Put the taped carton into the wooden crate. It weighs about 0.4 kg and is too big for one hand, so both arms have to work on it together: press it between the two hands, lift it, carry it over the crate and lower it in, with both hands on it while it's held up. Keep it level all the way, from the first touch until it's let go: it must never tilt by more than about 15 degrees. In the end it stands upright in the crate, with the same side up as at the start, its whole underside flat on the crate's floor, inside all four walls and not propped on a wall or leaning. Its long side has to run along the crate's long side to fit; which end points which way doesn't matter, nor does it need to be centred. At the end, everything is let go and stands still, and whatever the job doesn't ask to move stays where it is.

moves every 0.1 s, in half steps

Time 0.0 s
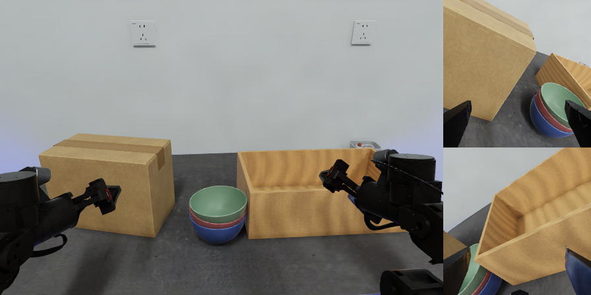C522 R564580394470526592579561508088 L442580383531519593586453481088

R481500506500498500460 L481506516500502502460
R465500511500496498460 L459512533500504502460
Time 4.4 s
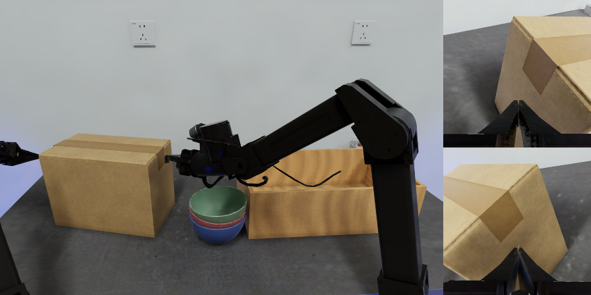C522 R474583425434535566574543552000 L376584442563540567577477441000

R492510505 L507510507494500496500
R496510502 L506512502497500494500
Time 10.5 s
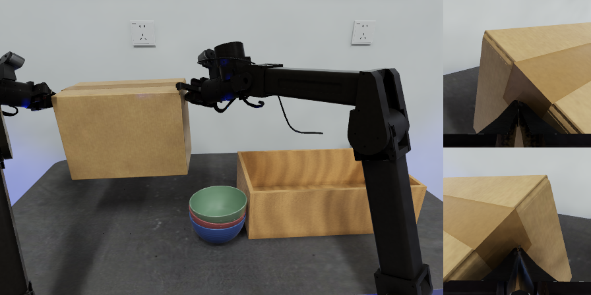C522 R480543446431531565572533561000 L405546443562531572578472444000

R537490485496484498500 L572466504506500499500
R538502483494484498500 L572470506508502501500
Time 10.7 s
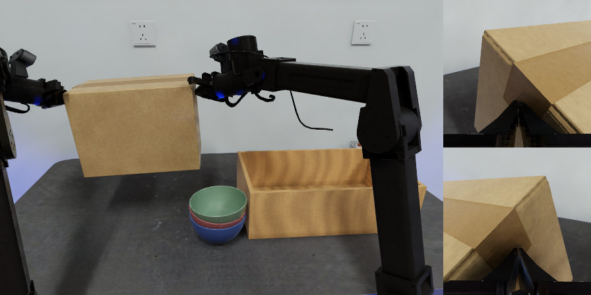C522 R487541447431530566572532561000 L411544444561532572579472445000

R544508482494484498500 L578472506510504501500
R551508484494484500500 L586472507512504501500
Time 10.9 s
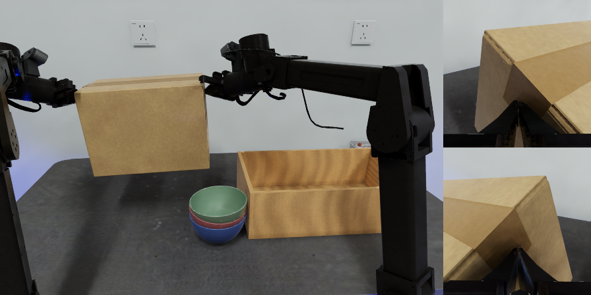C522 R494540447431531566573532561000 L419544444561532572579472446000

R524508482494484500500 L556472505512504499500
R522510480494484500500 L556474507512506499500
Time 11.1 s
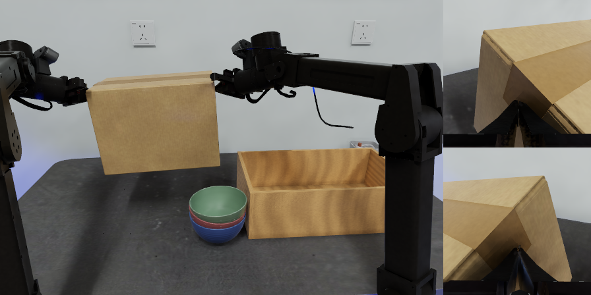C522 R499539448432531566573532561000 L423543445562531572579472445000

R532514477494484500500 L565478509512506501500
R552512482494488500500 L584478509512508501500
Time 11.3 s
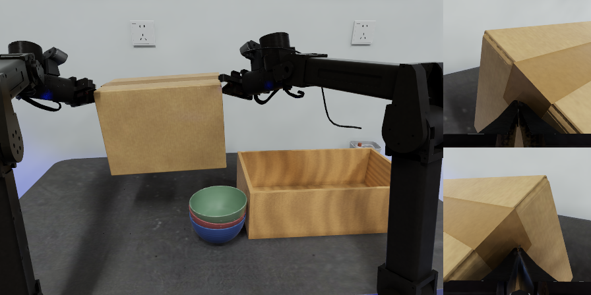C522 R505540448432532566573532560000 L430544445562531572578471445000

R554508482496488500500 L588474507514508501500
R552510480496488500500 L584474509514506499500
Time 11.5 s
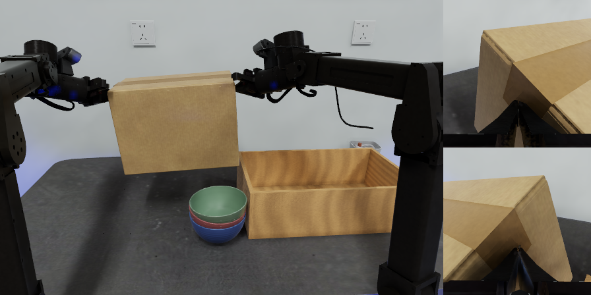C522 R512539448433532567574532559000 L437544446563531571577472443000

R552514480494488500500 L583476511514506499500
R520512480494486500500 L553474508514506499500
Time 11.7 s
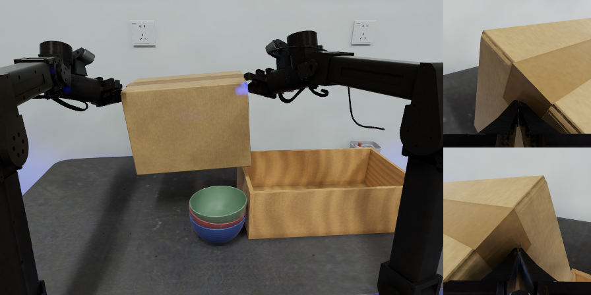C522 R519539449434532569575531558000 L444544447565531570576471442000

R522512478494484501500 L555472509514506499500
R534514477494484501500 L567472512516506499500
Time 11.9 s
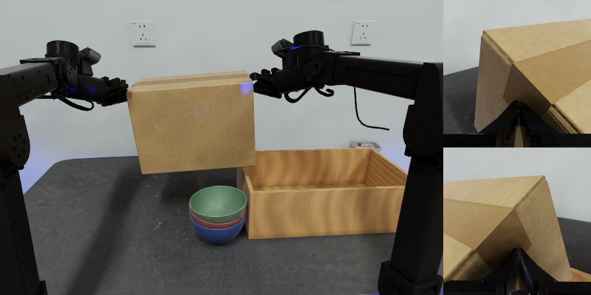C522 R523539449434532568575531558000 L448544447565531570576472442000

R554514480494488501500 L587474511516508499500
R524510480494488501500 L557474509516506499500
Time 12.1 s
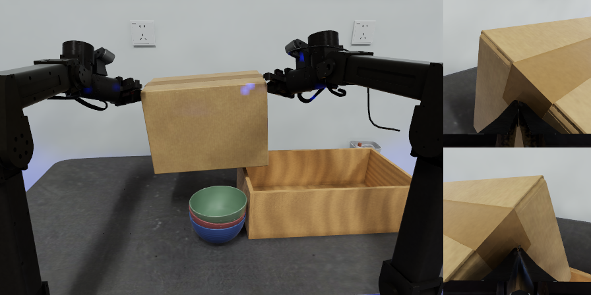C522 R531539449436532570577531556000 L456544448566530568575472440000

R520512478494486501500 L553474512514506499500
R532514477492486501500 L565474515514506499500
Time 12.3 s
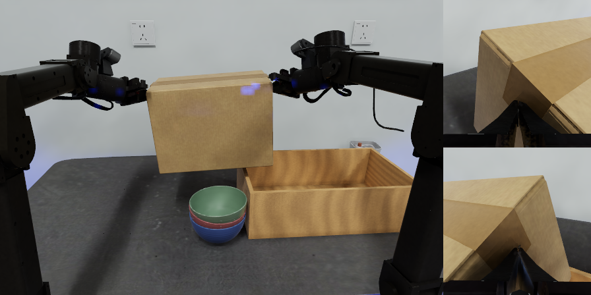C522 R535539449436532570577531556000 L460544448567531568575472439000

R550512480492488501500 L585474515516508497500
R550510480494488501500 L585472513516506497500
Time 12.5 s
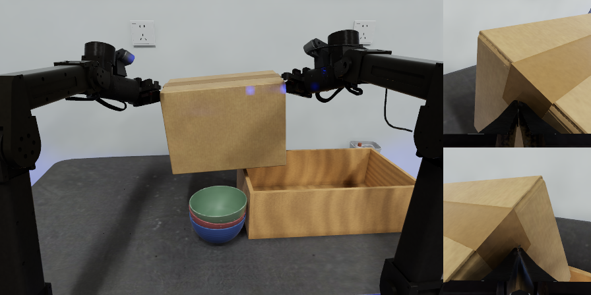C522 R543539450438532571578530554000 L468545449568531566573472438000

R548512478494486503500 L583468515518504498500
R548512478494486503500 L583466517518504496500
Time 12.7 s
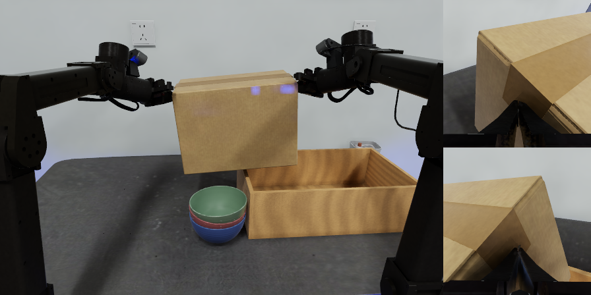C522 R550539450439532572579529554000 L475545450569531566572473437000

R520512478492484503500 L555466515516504495500
R518512477492484503500 L553466512516504495500
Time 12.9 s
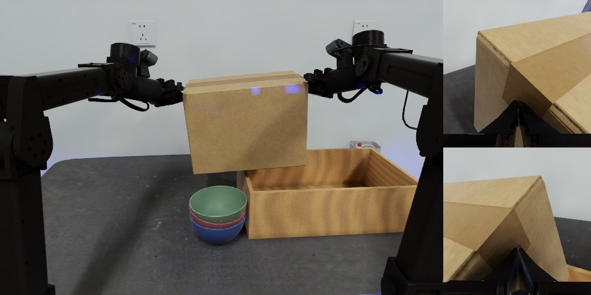C522 R555539450440533573580529553000 L480545450570530565572473436000

R530508478494484505500 L565466513516502495500
R550510482492488505500 L585468513516504495500
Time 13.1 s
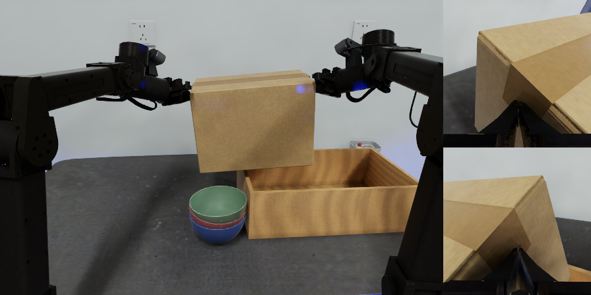C522 R561539450440533573580528553000 L486545451570530564571474435000

R549512484492488505500 L585470513514504495500
R546510484491484507500 L581468513514502495500
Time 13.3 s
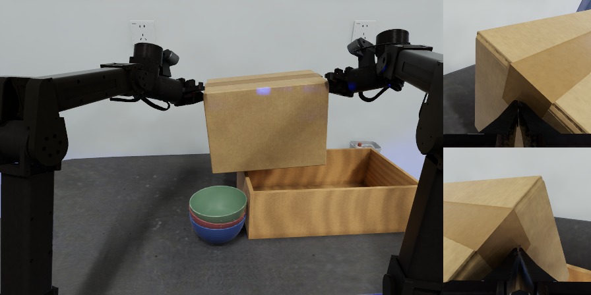C522 R569539450441533574581528552000 L494545451571530563570474434000

R546510484491484507500 L583466513515500493500
R520512482491484507500 L555468511515500493500
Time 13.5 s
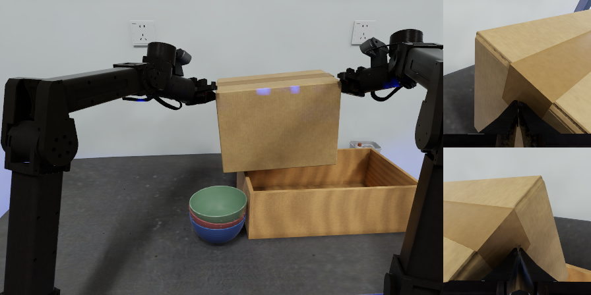C522 R576539451442534574582527551000 L501545451572530563570474433000

R518510481491482509500 L555470511515498493500
R527506484493480509500 L565464513515498493500
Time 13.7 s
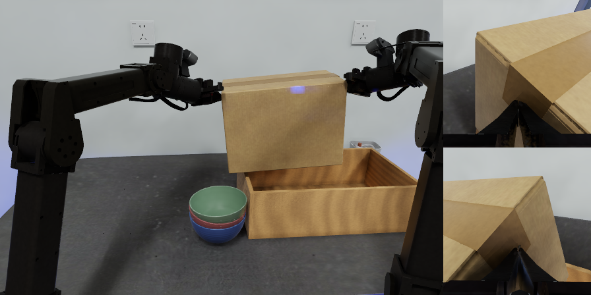C522 R580539451441534573581527552000 L505545452571530563570474433000

R547508486493484509500 L586466509515500493500
R521510484491486511500 L558472507513500493500
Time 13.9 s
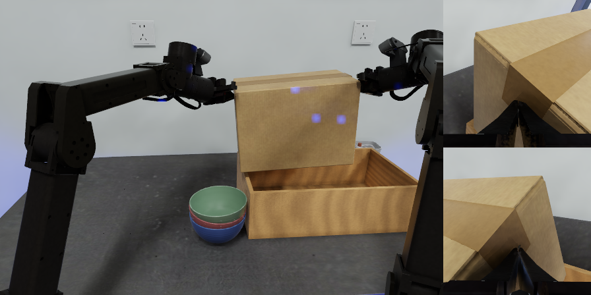C522 R587539451442535574582526552000 L512545452572530562569474432000

R515510483491484513500 L553474508513498491500
R525508484493480513500 L563472513515496491500
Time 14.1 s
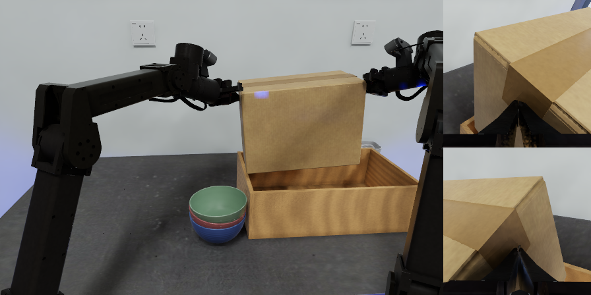C522 R591539452441535573581525553000 L516546452572531562569474433000

R541512485491482513500 L578472508515498491500
R543526488491484513500 L578486506513498491500
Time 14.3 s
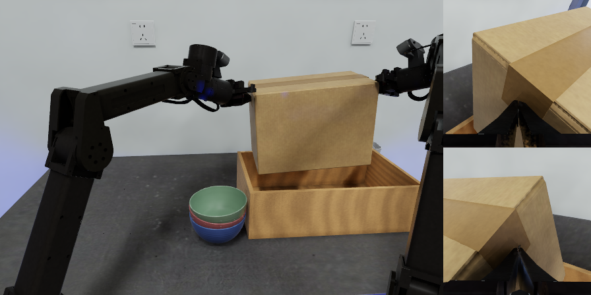C522 R599540453441536572580525554000 L524547451573530562569475432000

R535534487491482515500 L571496510513496489500
R511524485493484517500 L547488512513494489500
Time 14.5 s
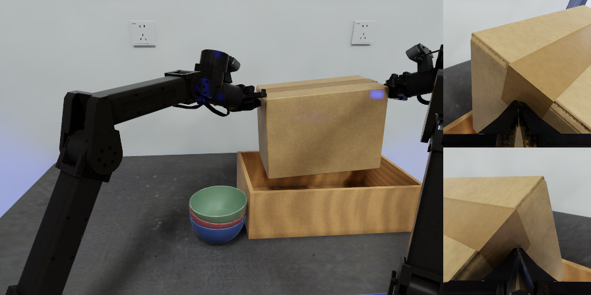C522 R605544453439537570580525555000 L530550451573532561569474432000

R503536484493486517500 L539496511515494489500
R503544488495484518500 L539504513517492487500
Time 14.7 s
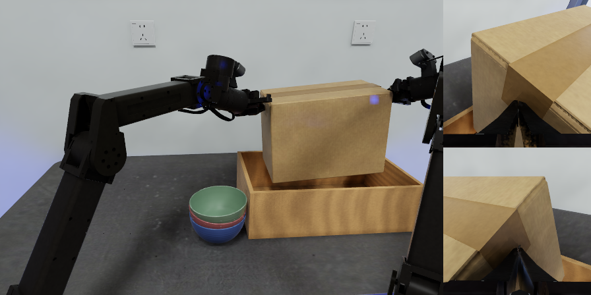C522 R607547453438537570579523557000 L532553451572531562569474433000

R501538488492486519500 L535500511517494487500
R495550488490488519500 L529512508515496489500
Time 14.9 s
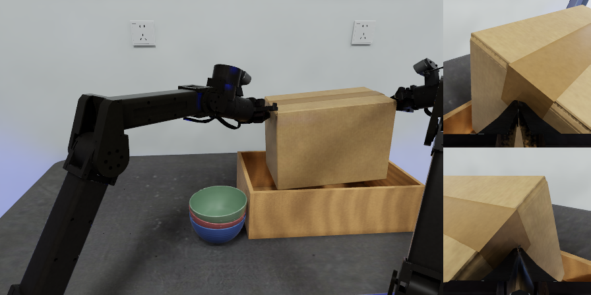C522 R610552454437538568578524558000 L535558450572532562569474433000

R489556489492488519500 L521520510515494487500
R487560491494488520500 L519520510515492487500
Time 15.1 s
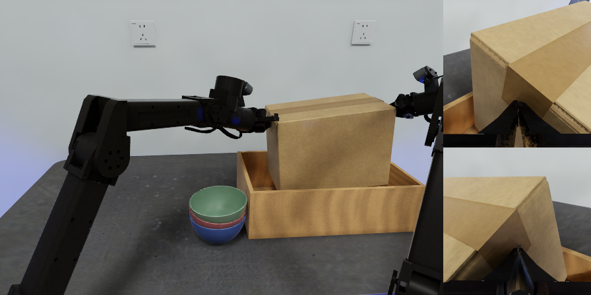C522 R611557454436537567576524560000 L536566450571533562570474434000

R487568491492488519500 L520518506517494485500
R485570491495490518500 L515516507519494484500
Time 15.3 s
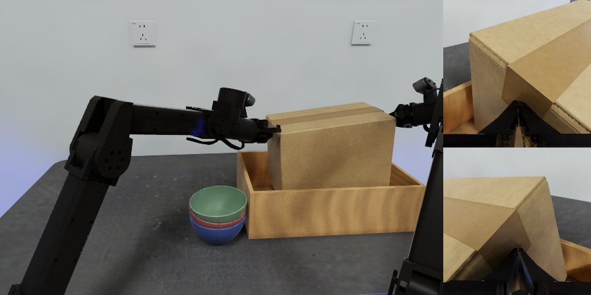C522 R612564454435538566575524561000 L537573449571533562570474434000

R483574491492490519500 L513520509519494484500
R481546490493492517500 L511490511519496484500
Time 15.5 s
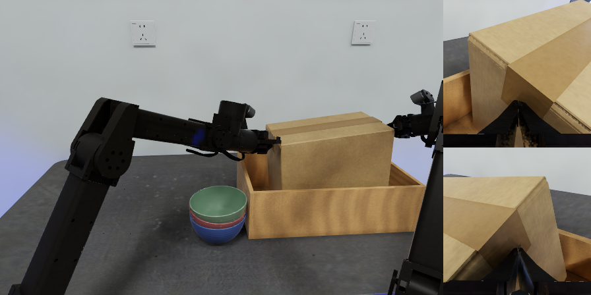C522 R613571455434538565574524562000 L538579448571533563570474434000

R479544488493492517500 L511492513517496483500
R477558486493492517500 L509508513517496483500
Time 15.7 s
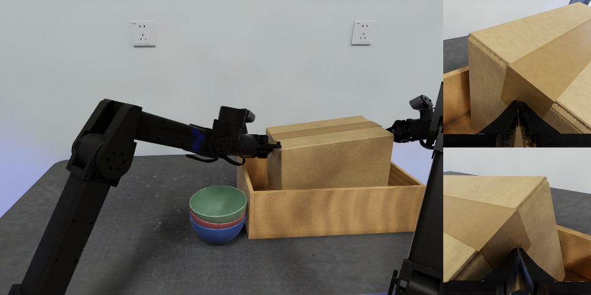C522 R613575455433538564574523563000 L538582448571531563570474434000

R477562486490494519500 L509514513517496485500
R477552486490496521500 L507508513515498487500
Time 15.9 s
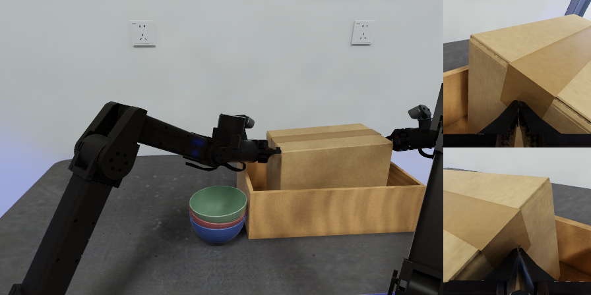C522 R614580455433537565574522563000 L539583448572526564569474433000

R473538486490496521500 L505514508509498493500
R471530484488494521500 L503520508506498495500
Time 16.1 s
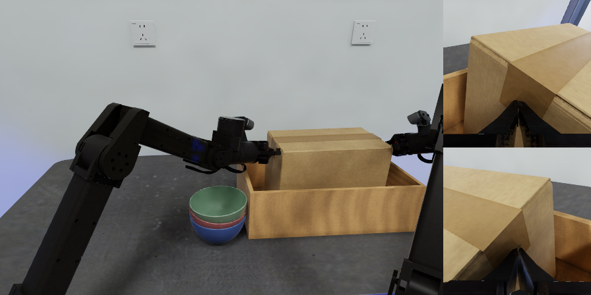C522 R614583455434537565574521563000 L539583449573523565568474432000

R479520484486494521500 L491522511
R487518485486494521500 L479522516
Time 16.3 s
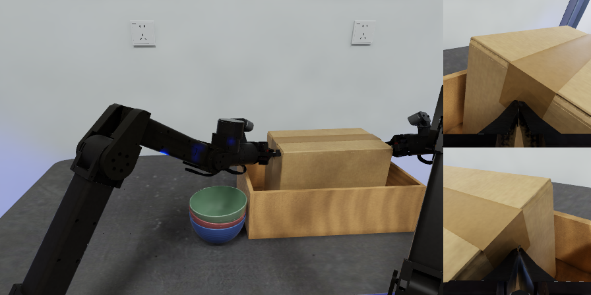C522 R614583456432535565573522564000 L539583448574521564567474431000

R497516484486496519500 L469520515
R505514482485498517500 L464516519500494502500
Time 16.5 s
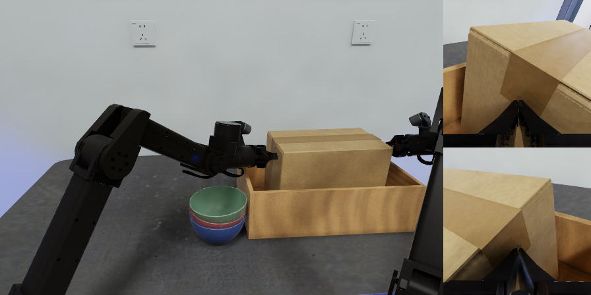C522 R614583456430534563571524566000 L538586447576523561565473429000

R509514483485500513500 L462504523502490502500
R513512483485500511500 L457490531506484500500
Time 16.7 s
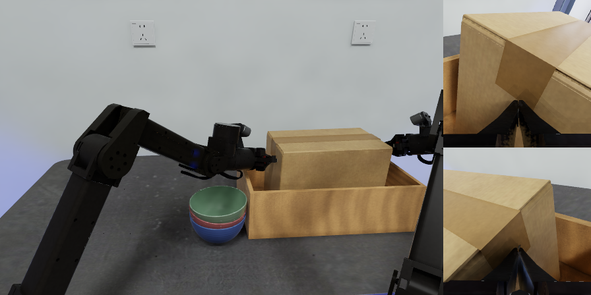C522 R614582456429533562570525567000 L538587445578525558563472428000

R513514485485502509500 L453484538508480499500
R515518483483502509500 L448484542508478499500
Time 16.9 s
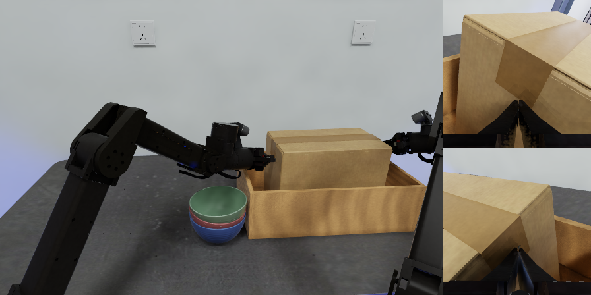C522 R615581456428531562569525568000 L537587445578525558563471427000

R520518482483504507500 L448484542508478499500
R524522480483504507500 L450484542510480499500
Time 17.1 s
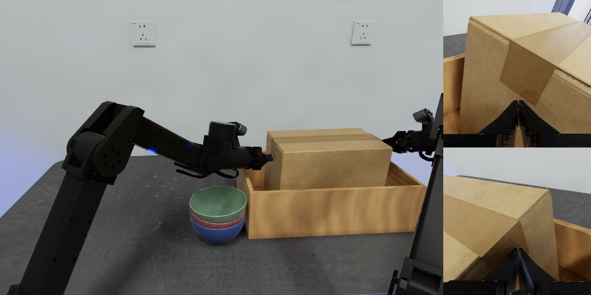C522 R615580457427531562568525568000 L536586445578525558563471428000

R522528482482504504500 L456486543510480499500
R514530481481504506500 L460488543510478499500
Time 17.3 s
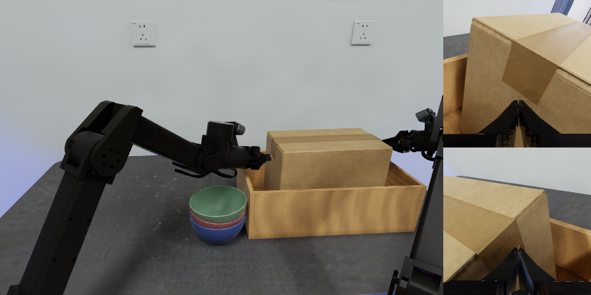C522 R617580457427530562568525568000 L535586445578525557563471427000

R510530481482504504500 L464488543508478499500
R510530481482504504500 L464486543508478499500
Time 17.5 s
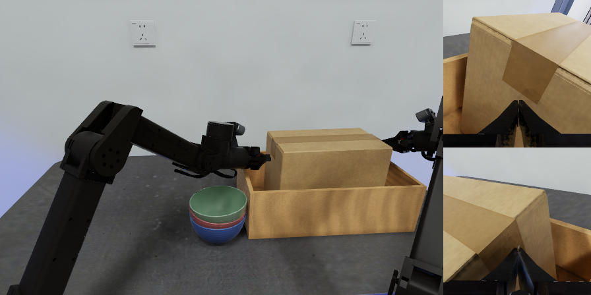C522 R616580457427530562568525569000 L535586445578525557563471427000

R510530481482504504500 L464486543508478499500
R509530483482506504500 L464488543508478499500
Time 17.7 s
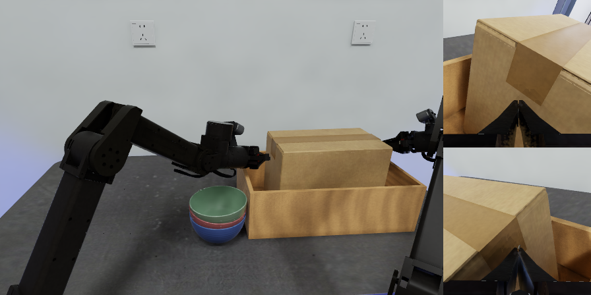C522 R617581456427531561568528568000 L533586447577524560564472429000

R509526485484504503500 L471488536508482499500
R505514490490502501500 L482494521504488500500
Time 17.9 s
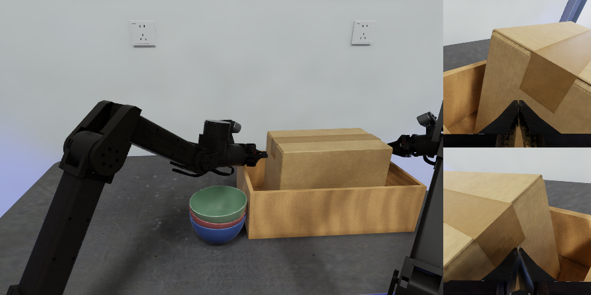C522 R617583455428533561569531566000 L531585449574522563567473431000

R502504494 L491498511502494500500
R502504498 L494500505
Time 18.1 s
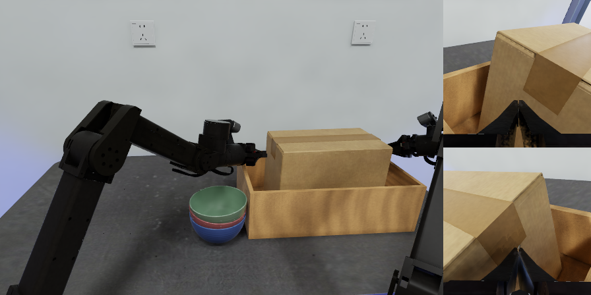C522 R618583454428533560569532565000 L531585450573522564568474432000

L496500504
hold
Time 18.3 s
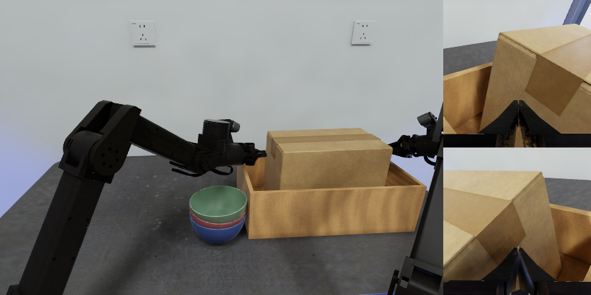C522 R618583454428534560569532565000 L531585450573522565568474432000

hold
hold
R526474496500508496540 L490474495500500500540
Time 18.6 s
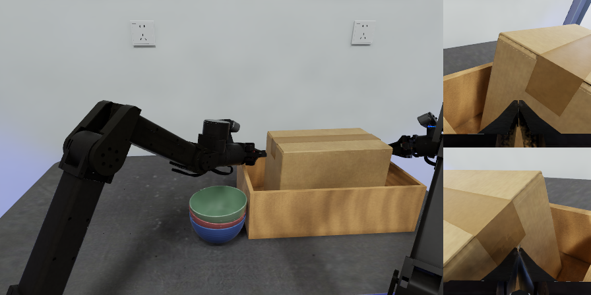C522 R618583454428534561569532565006 L530584450573522565569474432006

R553446492501516492540 L481448490500500500540
R559420485501522490540 L467424483500500500540
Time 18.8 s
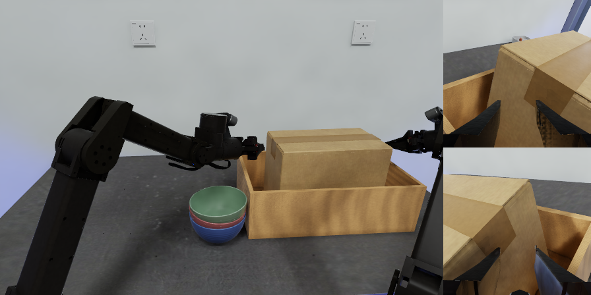C522 R624578453433536565574529561038 L528578449572521566569474433038

R548406480499524490540 L460418479500500500540
R530402480501522490540 L462424477498502502540
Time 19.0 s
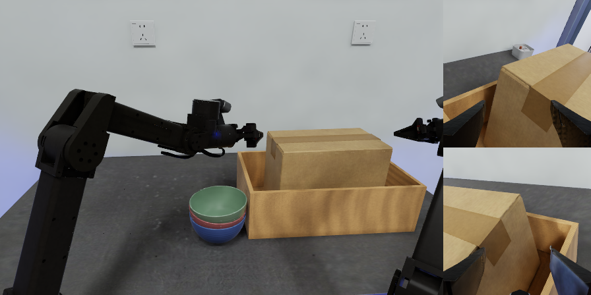C522 R629569451439538570579526555068 L524568448572520566569474433069

R522406480501522492528 L468430477498502504527
R513444487500514494512 L485464485496502504511
